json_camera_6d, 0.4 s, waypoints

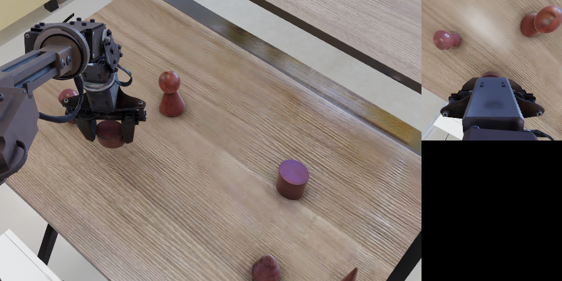R -132 -13 654, -1 59 81, 100 4 -1, 38. Camera 586, 0 -58 -81
{"arm": {"position": [-0.132, -0.013, 0.654], "rotation": [0.035, -0.807, 0.590, 0.999, 0.036, -0.010], "gripper": 0.038}}

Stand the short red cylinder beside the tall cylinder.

{"arm": {"position": [0.009, 0.017, 0.607], "rotation": [0.240, -0.806, 0.540, 0.971, 0.196, -0.139], "gripper": 0.000}}
